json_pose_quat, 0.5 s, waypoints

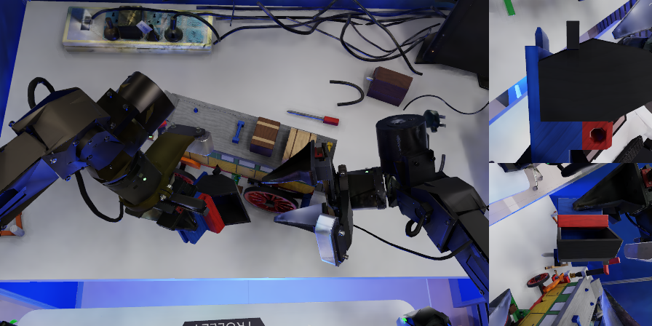R 200 -80 225, 0 95 -32, 47 28 84, 75. L 166 46 234, -24 -48 -85, -42 -73 53, 20. Camera -4 10 856, 38 -7 -92, -4 -100 6
{"right": {"position": [0.200, -0.080, 0.225], "rotation": [0.143, -0.199, -0.786, -0.567], "gripper": 0.075}, "left": {"position": [0.166, 0.046, 0.234], "rotation": [0.271, 0.930, -0.243, -0.057], "gripper": 0.020}}

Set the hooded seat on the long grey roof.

{"right": {"position": [0.200, -0.081, 0.226], "rotation": [0.142, -0.199, -0.786, -0.568], "gripper": 0.076}, "left": {"position": [0.174, 0.037, 0.212], "rotation": [0.258, 0.930, -0.253, -0.066], "gripper": 0.000}}
